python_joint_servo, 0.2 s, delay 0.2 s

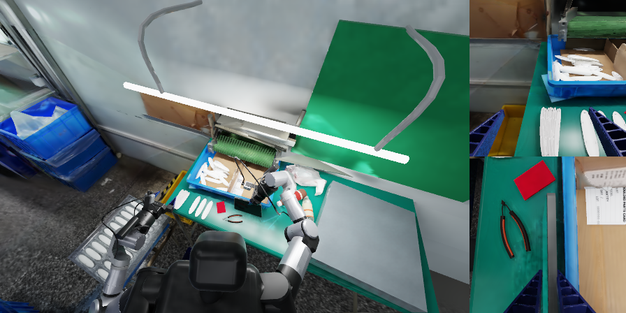R joints -71 -48 34 -66 -91 94 -132, 465 -151 93, -3 50 -87, 94 -28 -19, 18. L joints 8 41 27 -135 59 48 92, 442 312 189, 93 -27 -26, -28 -96 2, 103. Camera -44 -63 1120, 64 1 -77, 3 -100 2
right.servo_j([-1.237, -0.845, 0.589, -1.159, -1.596, 1.648, -2.297])
right.gripper.move(0.018)
left.servo_j([0.148, 0.713, 0.474, -2.353, 1.025, 0.838, 1.610])
left.gripper.move(0.103)

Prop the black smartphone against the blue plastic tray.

right.servo_j([-1.404, -0.843, 0.672, -0.976, -1.670, 1.690, -2.361])
right.gripper.move(0.017)
